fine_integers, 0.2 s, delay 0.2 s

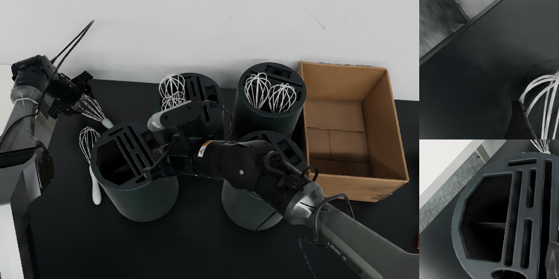R 336 172 245, 27 72 -64, 70 -60 -38, 0. L 558 459 33, 29 -7 -95, 80 -53 29, 45. Camera 86 44 800, 47 6 -88, 13 -99 0
33614,17201,24491,-22402,-8097,-7155,0,55791,45932,3295,25604,13934,3312,4539

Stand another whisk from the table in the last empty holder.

33633,17193,24516,-22390,-8101,-7157,0,53679,45731,9305,26600,13391,3883,3977
